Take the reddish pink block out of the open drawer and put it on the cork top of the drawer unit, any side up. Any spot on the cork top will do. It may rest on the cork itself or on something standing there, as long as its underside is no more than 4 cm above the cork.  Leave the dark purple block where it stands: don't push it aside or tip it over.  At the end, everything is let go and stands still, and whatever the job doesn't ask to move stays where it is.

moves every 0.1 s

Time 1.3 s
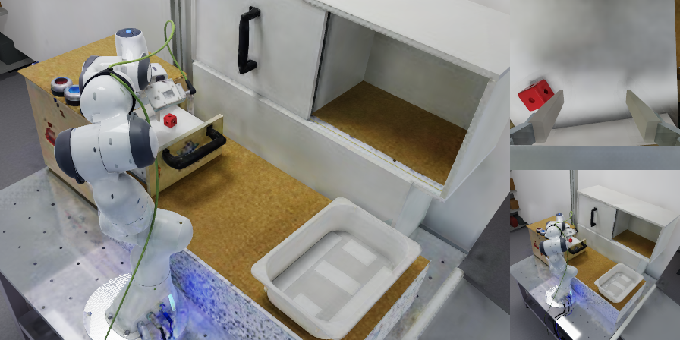C541 R428760602505599512584490553080e430683475

Re485503499
Re471506499
Re457510498
R502496499e449514496
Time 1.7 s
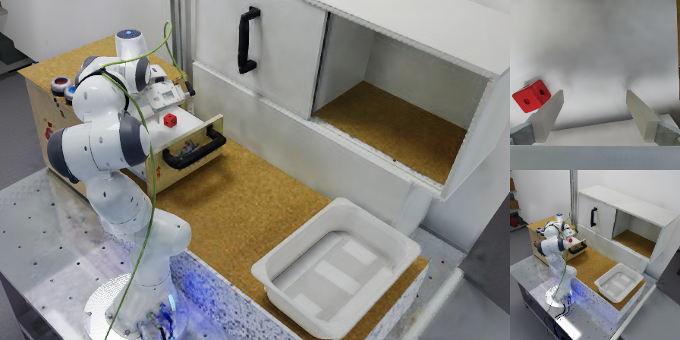C541 R428762603504599511584491553080e425684477

R503492498e446518494
R503490495e444521493
R502490494e444524494
R501493495e445526497
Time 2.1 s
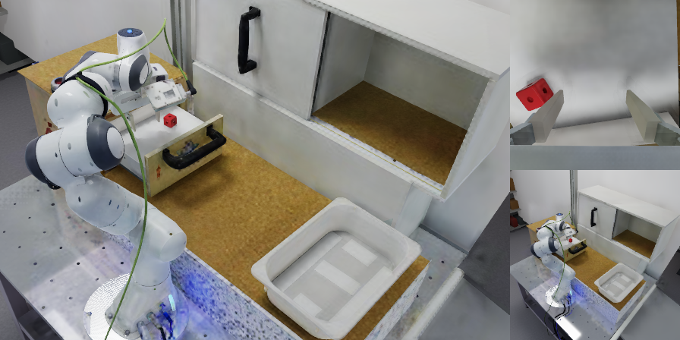C541 R428760602504599512584491554080e411689477

R501497497e448527502
Re451527507
R502502501e455527511
R502501503e458527514
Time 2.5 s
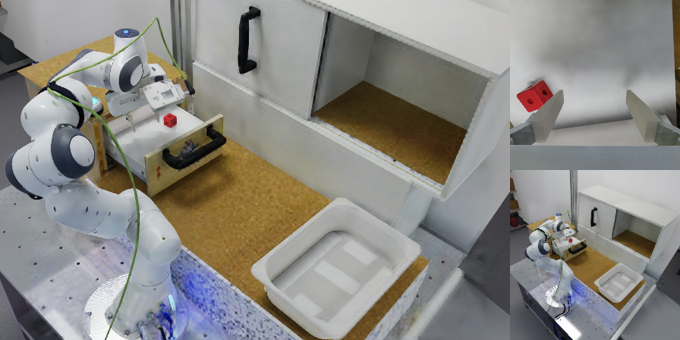C541 R428760601505599512584489553080e396697477

R501500503e461528515
R500498503e462530516
R499498502e463532516
R499498501e463535517
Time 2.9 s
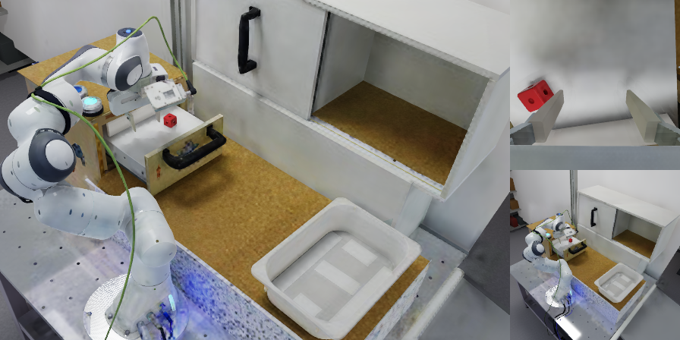C541 R428760602504599512584490553080e386705482

Re464538518
Re465540519
Re467541521
Re470541522
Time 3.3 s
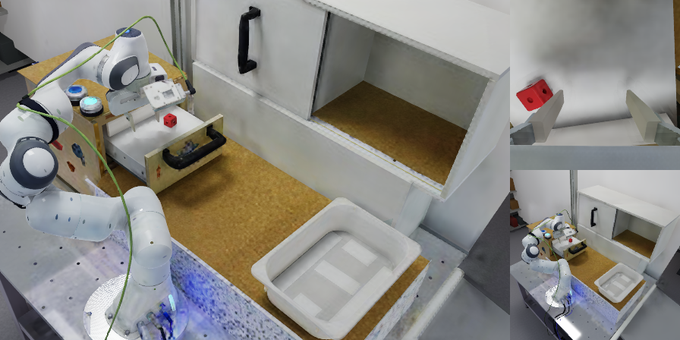C541 R428760602504599512584490553080e376715487

Re473541524
hold
hold
hold
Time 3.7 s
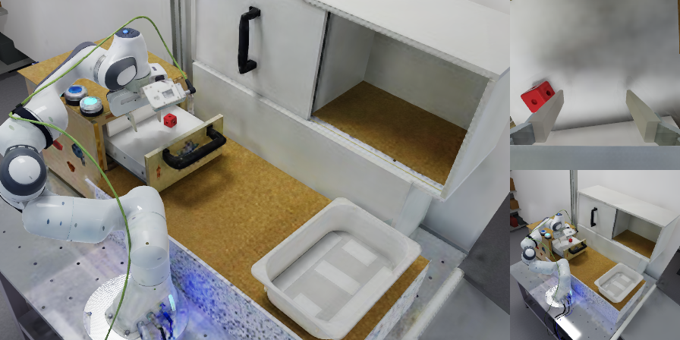C541 R429761602507599512584487553080e370725493

R496499500
R496499500500499503500
R497499499
R498499499
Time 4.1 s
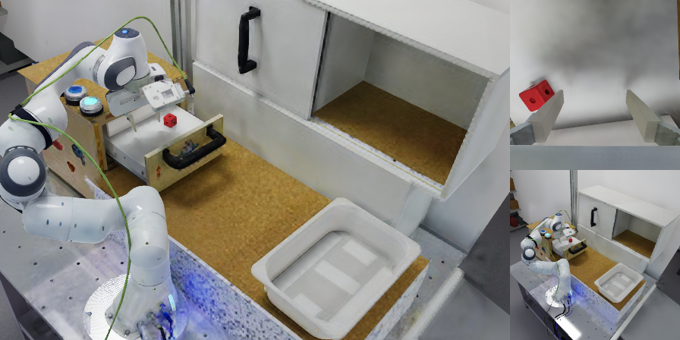C541 R429761602507599512584488553080e370726493

hold
hold
hold
hold
hold
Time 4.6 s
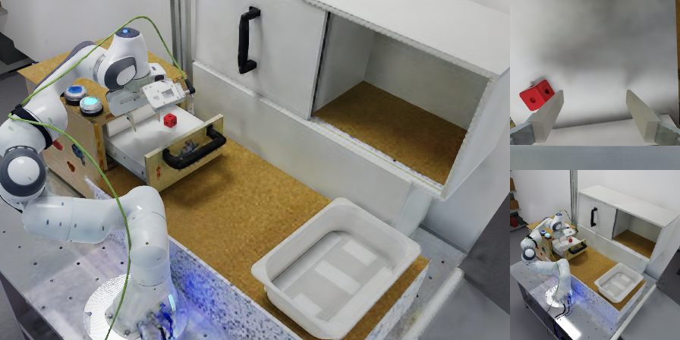C541 R428760602506599512584488553080e370725493

hold
hold
hold
hold
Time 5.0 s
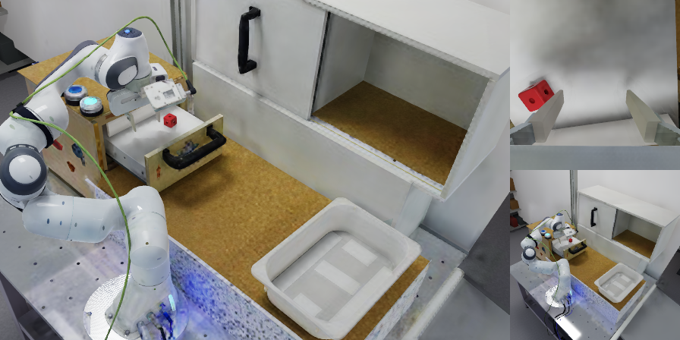C541 R428760602504599512584490553080e370724493

hold
hold
hold
hold
